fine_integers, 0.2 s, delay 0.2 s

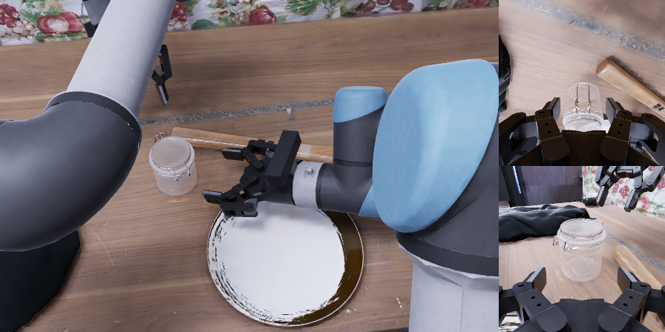R 584 47 60, 44 84 -31, 89 -46 0, 85. L 720 161 112, -50 -19 -85, 36 -93 0, 55. Camera 95 56 793, 56 -7 -82, -13 -99 0
58405,4719,6039,-18280,-11168,-13341,8491,71962,16144,11229,28764,5284,-8319,5540

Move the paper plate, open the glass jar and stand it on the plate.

59169,6101,5476,-18231,-11212,-13302,8498,71587,16066,10216,28750,5361,-8235,4566
